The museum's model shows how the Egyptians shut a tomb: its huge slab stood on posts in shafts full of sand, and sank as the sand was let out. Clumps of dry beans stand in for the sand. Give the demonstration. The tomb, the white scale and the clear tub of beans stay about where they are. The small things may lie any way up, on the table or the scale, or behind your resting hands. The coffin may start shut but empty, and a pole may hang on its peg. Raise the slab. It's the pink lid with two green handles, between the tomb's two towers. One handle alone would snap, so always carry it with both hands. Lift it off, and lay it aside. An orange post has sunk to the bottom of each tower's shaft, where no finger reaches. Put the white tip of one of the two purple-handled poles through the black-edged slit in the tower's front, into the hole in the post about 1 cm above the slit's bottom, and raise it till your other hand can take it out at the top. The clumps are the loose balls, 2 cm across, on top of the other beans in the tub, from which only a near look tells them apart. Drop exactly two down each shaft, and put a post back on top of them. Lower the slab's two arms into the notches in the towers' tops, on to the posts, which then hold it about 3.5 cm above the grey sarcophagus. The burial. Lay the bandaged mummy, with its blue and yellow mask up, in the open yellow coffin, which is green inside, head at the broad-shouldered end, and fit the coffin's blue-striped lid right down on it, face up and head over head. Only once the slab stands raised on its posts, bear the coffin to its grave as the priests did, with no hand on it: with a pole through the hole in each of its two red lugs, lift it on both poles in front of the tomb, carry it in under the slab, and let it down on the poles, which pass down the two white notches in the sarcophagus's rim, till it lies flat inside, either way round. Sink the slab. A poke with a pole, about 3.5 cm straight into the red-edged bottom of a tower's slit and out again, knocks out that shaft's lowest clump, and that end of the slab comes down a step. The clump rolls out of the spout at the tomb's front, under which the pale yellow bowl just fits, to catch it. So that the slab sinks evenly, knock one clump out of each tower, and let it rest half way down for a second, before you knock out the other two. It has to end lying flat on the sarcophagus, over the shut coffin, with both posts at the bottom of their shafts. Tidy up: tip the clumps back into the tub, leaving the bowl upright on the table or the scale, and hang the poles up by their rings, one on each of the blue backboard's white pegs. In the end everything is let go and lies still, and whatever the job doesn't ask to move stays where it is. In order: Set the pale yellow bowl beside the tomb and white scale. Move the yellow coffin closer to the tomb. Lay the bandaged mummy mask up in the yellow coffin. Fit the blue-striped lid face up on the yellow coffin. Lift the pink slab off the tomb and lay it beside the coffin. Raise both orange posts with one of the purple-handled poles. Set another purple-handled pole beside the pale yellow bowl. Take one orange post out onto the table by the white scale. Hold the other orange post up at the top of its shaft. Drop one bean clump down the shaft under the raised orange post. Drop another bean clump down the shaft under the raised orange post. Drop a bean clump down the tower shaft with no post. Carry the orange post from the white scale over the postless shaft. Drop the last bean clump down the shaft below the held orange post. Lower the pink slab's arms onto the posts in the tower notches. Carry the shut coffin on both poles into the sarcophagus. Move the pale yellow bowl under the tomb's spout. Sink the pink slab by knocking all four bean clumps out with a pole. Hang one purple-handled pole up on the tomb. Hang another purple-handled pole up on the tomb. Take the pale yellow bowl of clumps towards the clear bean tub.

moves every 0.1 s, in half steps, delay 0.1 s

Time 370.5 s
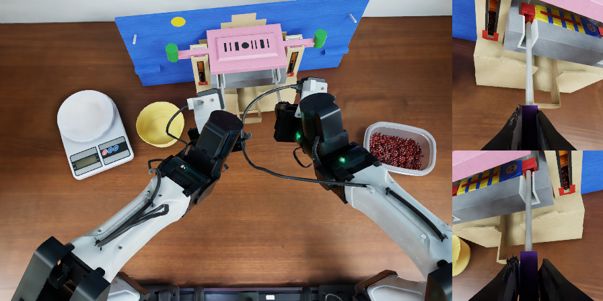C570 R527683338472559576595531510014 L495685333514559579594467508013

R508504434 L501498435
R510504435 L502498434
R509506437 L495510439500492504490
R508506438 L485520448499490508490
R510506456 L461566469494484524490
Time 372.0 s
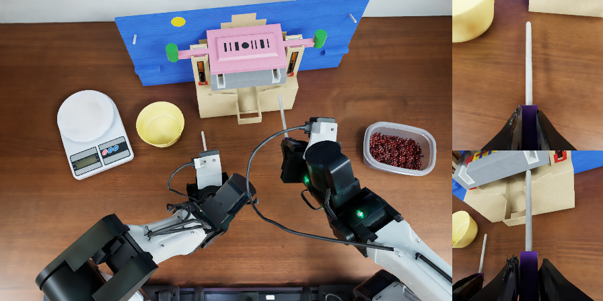C570 R529682318473558576595531510014 L484718312488566574598497518013

R500508500 L483528504500496511490
R500508500 L483518504501498509490
R500504500 L485512505501498509490
L485512505498498510490
L487510505499498508490
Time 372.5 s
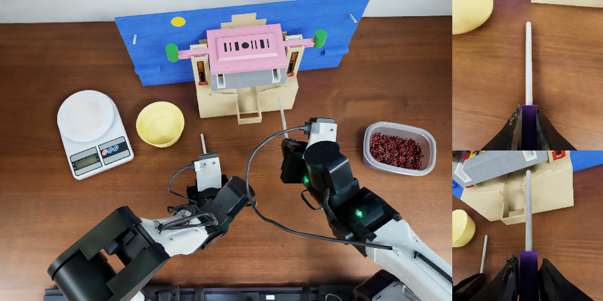C570 R529683318473559576595530509014 L484721312488566574598497518013

L487510505499498508490
L487510505499496508490
L489506506500496506490
L493502506
L498502506
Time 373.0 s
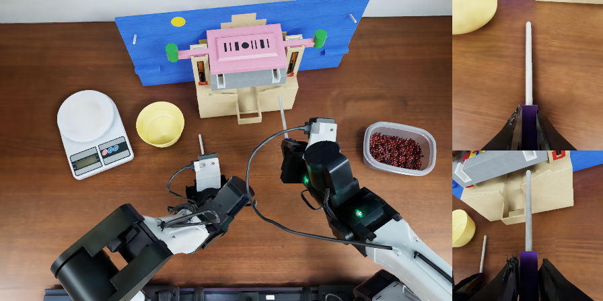C570 R529683318474559576595530509014 L482722312485566574598500519013

L501502503
L503502503
L504502502
L504502502
L504502500
